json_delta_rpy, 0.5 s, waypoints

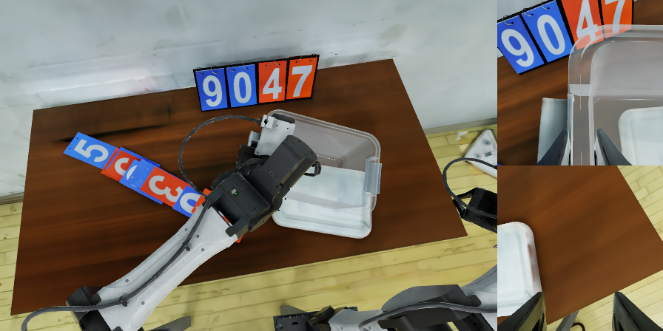R 226 -551 218, 48 -5 -87, -41 -89 -18, 44. L 380 -133 268, 77 -12 -63, -28 -95 -16, 18. Camera 108 -72 853, 37 -4 -93, -10 -99 0

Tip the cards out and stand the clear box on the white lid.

{"right": {"position": {"x": 0.1, "y": 0.0, "z": 0.2}, "rotation": {"roll": -0.1, "pitch": -0.1, "yaw": 0.0}}, "left": {"position": {"x": -20.7, "y": -45.0, "z": -72.9}, "rotation": {"roll": -8.6, "pitch": 7.9, "yaw": 1.8}, "grip": 0.00}}
